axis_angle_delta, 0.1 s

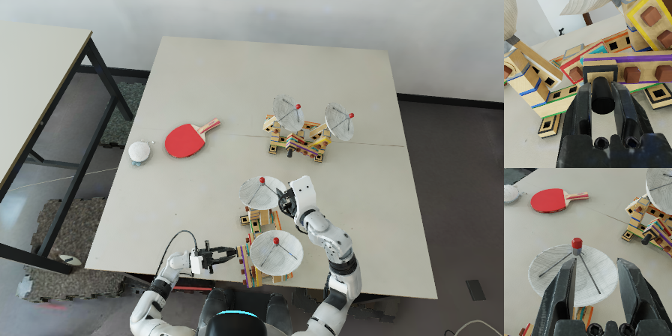R 402 -91 311, 80 46 -39, 50 -87 -1, 35. L 257 54 103, 24 -97 -1, -92 -23 -33, 18. Camera 65 -12 1050, 47 2 -88, 6 -100 1

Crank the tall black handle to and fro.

right position: 0.0 0.0 0.0; gripper: 3.6
left position: 0.1 0.0 -2.0; rotation: -0.19 0.98 0.00 11.3; gripper: 0.0
